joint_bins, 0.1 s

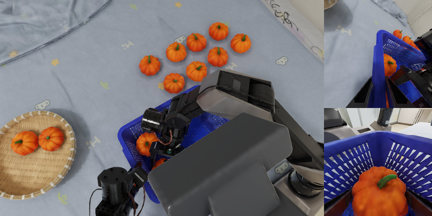R joints 41 129 -83 32 29 -95, 227 0 39, -45 47 -76, 72 69 0, 79. L joints -45 103 -27 -43 9 -40, 276 74 89, 47 -49 -73, -3 -84 54, 17. Camera 176 46 747, 31 -20 -93, -54 -84 0

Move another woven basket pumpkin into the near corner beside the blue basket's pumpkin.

128 128 128 128 129 127 251 128 128 128 128 128 128 0
